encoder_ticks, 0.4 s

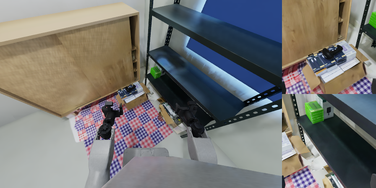R joints 30 -3 -4 125 -4 -27 0, 450 -258 423, 93 -3 -37, -3 -100 0, 89. L joints -31 4 3 -126 4 26 1, 447 248 432, 94 -1 -35, -1 -100 -1, 89. Torso joints -345. Base. Camera 160 58 1031, 53 0 -85, 0 -100 0
2388,2019,2004,3472,2005,1738,2046,89,1697,2094,2082,611,2098,2346,2054,89,-345,0,0,2048

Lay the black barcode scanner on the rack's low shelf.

2388,2019,2004,3472,2005,1738,2046,89,1697,2094,2082,611,2098,2346,2054,89,-345,8,4,2055
